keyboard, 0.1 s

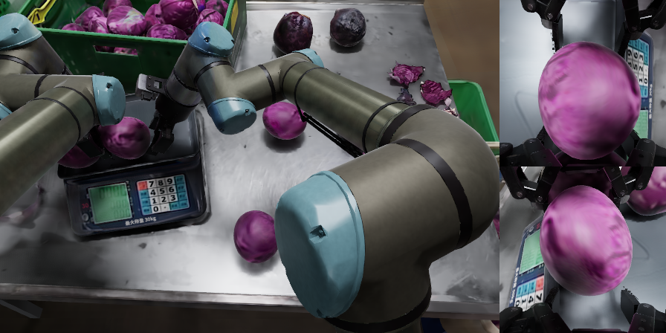R -246 703 550, -55 83 -5, -8 0 100, 69. L -345 688 531, 17 98 3, 21 -1 -98, 75. Camera 859, -3 83 56, 100 3 0

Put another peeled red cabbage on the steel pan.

R> d2 r5 w1 L> a2 r5 x1
